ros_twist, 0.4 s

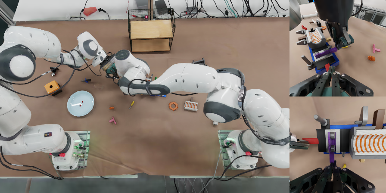R 334 157 81, -9 1 -100, -24 -97 1, 0. L 413 218 83, -47 -54 -70, -76 65 1, 0. Camera -57 34 1055, 33 2 -94, -1 -100 -2

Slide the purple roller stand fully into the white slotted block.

right_twist: {linear: {x: -0.062, y: -0.043, z: 0.089}, angular: {x: 0.18, y: 0.08, z: 0.09}}
right_gripper: {position: 0.000}
left_twist: {linear: {x: 0.006, y: 0.061, z: 0.113}, angular: {x: 0.10, y: -0.03, z: 0.15}}
left_gripper: {position: 0.000}
